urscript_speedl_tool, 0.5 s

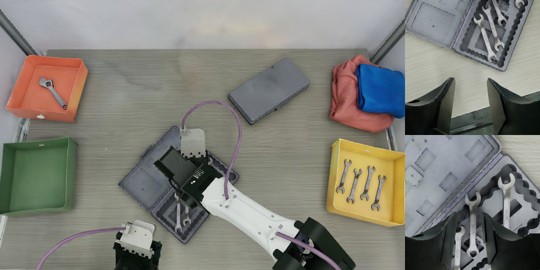R -29 815 202, -4 85 52, 100 0 7, 32. L -128 734 26, 24 59 77, 96 -2 -29, 44. Camera 863, 0 93 37, 100 0 0

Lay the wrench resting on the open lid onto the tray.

speedl(in_tool([0.000, 0.000, 0.001, -0.01, -0.01, 0.00]), a=5) # right
rq_move(168) # right
speedl(in_tool([0.000, 0.000, 0.000, 0.00, 0.00, 0.00]), a=5) # left
rq_move(135) # left
